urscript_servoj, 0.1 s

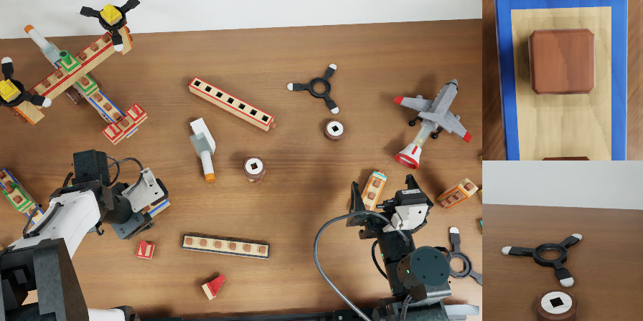R joints 3 1 0 -4 1 0, 243 -236 187, 99 6 -10, 6 -100 0, 96. L joints 9 91 39 -30 14 65, 251 245 24, 16 -22 -96, -83 -56 -1, 57. Camera 30 27 893, 36 -1 -93, -5 -100 -1
servoj([0.0611, 0.0141, -0.0052, -0.0742, 0.0106, 0.0035]) # right
rq_move(0) # right
servoj([0.1526, 1.5825, 0.6759, -0.5319, 0.2372, 1.1309]) # left
rq_move(103) # left

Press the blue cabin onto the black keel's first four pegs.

servoj([0.1538, 1.5994, 0.6816, -0.5364, 0.2278, 1.1280]) # left
rq_move(101) # left
